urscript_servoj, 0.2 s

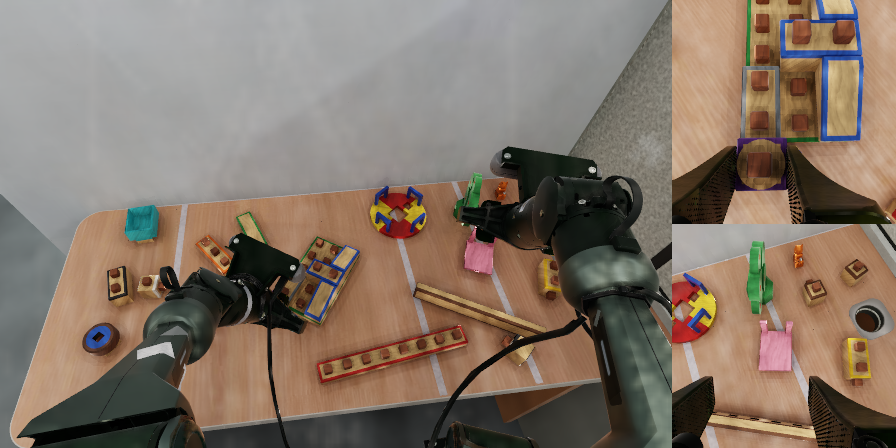R joints -19 67 -51 -4 48 4, 273 -251 198, 50 -18 -85, -34 -94 0, 59. L joints 3 79 -27 -43 26 74, 260 107 64, 40 -28 -87, -55 -83 1, 30. Camera -31 33 657, 59 -6 -80, -10 -100 0
servoj([-0.3365, 1.1636, -0.8861, -0.0616, 0.8342, 0.0623]) # right
rq_move(105) # right
servoj([0.0471, 1.3845, -0.4745, -0.7520, 0.4605, 1.2879]) # left
rq_move(178) # left

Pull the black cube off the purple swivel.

servoj([-0.3365, 1.1635, -0.8861, -0.0616, 0.8342, 0.0591]) # right
rq_move(104) # right
servoj([0.0497, 1.3851, -0.4754, -0.7445, 0.4596, 1.2803]) # left
rq_move(255) # left
